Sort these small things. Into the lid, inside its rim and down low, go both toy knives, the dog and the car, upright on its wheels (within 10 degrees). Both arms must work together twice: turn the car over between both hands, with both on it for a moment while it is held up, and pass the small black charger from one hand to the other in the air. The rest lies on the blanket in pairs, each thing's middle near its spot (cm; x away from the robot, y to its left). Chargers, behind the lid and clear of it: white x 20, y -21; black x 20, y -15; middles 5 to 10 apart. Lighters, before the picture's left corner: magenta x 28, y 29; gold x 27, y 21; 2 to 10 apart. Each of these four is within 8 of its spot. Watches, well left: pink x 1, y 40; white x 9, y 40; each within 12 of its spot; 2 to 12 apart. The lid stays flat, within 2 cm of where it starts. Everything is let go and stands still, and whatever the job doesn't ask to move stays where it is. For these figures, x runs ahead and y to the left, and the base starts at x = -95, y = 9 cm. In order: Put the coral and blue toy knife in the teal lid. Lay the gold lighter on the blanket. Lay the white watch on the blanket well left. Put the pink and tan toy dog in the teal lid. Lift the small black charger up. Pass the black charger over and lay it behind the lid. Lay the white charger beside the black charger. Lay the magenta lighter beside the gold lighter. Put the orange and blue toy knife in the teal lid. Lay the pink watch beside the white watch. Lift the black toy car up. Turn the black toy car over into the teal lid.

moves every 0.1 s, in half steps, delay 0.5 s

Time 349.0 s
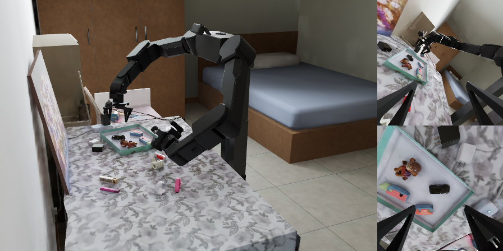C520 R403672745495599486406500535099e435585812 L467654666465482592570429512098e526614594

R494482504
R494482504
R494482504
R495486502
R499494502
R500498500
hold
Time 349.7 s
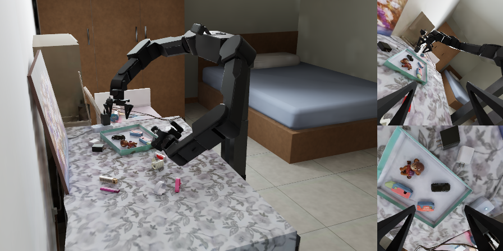C520 R404668745495599485406500534099e435583813 L467654666465482592570429512098e526614594

hold
hold
hold
hold
hold
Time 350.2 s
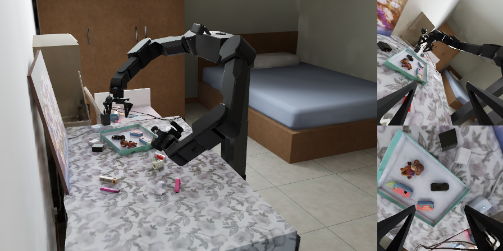C520 R403666745494599485406500535099e436582814 L467654666465482592570429512098e526614594

hold
hold
hold
hold
hold
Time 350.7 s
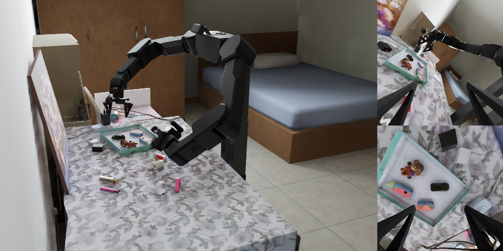C520 R403666745494599485406500535099e436582814 L467654666465482592570429512098e526614594

hold
hold
hold
hold
hold
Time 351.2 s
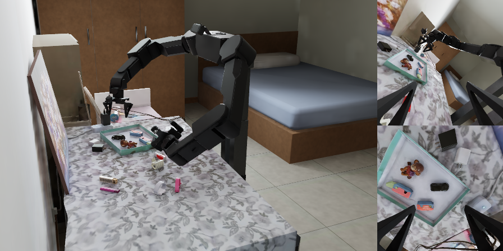C520 R403666745494599485406500535099e436582814 L467654666465482592570429512098e526614594

done
